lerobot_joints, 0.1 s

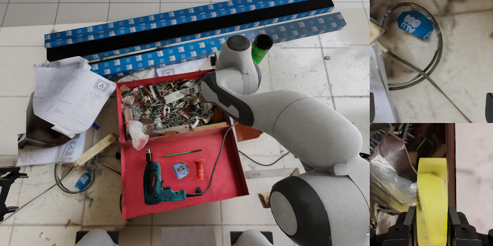R joints 1 34 11 -99 -8 132 -37, 656 -195 115, 0 0 -100, 14 -99 0, 22. L joints -24 -74 44 -159 42 91 42, 234 464 294, -1 0 -100, -99 11 1, 83. Camera 279 -41 927, 27 0 -96, 0 -100 0
{"right_j1.pos": 1.4, "right_j2.pos": 33.7, "right_j3.pos": 10.6, "right_j4.pos": -99.3, "right_j5.pos": -8.2, "right_j6.pos": 132.2, "right_j7.pos": -37.4, "right_grip.pos": 25, "left_j1.pos": -23.5, "left_j2.pos": -73.9, "left_j3.pos": 43.9, "left_j4.pos": -159.5, "left_j5.pos": 41.7, "left_j6.pos": 90.9, "left_j7.pos": 41.6, "left_grip.pos": 98}

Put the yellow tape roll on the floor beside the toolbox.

{"right_j1.pos": 1.5, "right_j2.pos": 34.5, "right_j3.pos": 10.6, "right_j4.pos": -97.9, "right_j5.pos": -8.3, "right_j6.pos": 131.5, "right_j7.pos": -37.4, "right_grip.pos": 0, "left_j1.pos": -23.5, "left_j2.pos": -73.9, "left_j3.pos": 43.9, "left_j4.pos": -159.5, "left_j5.pos": 41.6, "left_j6.pos": 90.9, "left_j7.pos": 41.6, "left_grip.pos": 98}
